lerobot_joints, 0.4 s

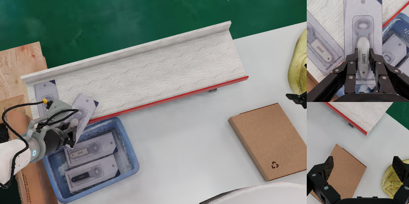R joints -53 12 90 73 -70 -79 43, 432 -379 295, 41 34 -85, 63 -77 0, 97. L joints 68 -40 -74 -73 77 48 -65, 510 252 146, 33 -27 -90, -67 -74 -2, 20. Camera 226 73 1201, 27 -7 -96, -27 -96 0
{"right_j1.pos": -53.1, "right_j2.pos": 11.5, "right_j3.pos": 89.6, "right_j4.pos": 73.3, "right_j5.pos": -69.9, "right_j6.pos": -79.2, "right_j7.pos": 42.9, "right_grip.pos": 100, "left_j1.pos": 68.0, "left_j2.pos": -40.0, "left_j3.pos": -73.6, "left_j4.pos": -73.1, "left_j5.pos": 77.3, "left_j6.pos": 47.7, "left_j7.pos": -64.6, "left_grip.pos": 20}

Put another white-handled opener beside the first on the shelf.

{"right_j1.pos": -53.1, "right_j2.pos": 11.5, "right_j3.pos": 89.6, "right_j4.pos": 73.3, "right_j5.pos": -69.9, "right_j6.pos": -79.2, "right_j7.pos": 42.9, "right_grip.pos": 100, "left_j1.pos": 64.8, "left_j2.pos": -46.4, "left_j3.pos": -67.6, "left_j4.pos": -76.8, "left_j5.pos": 90.0, "left_j6.pos": 43.4, "left_j7.pos": -98.6, "left_grip.pos": 0}
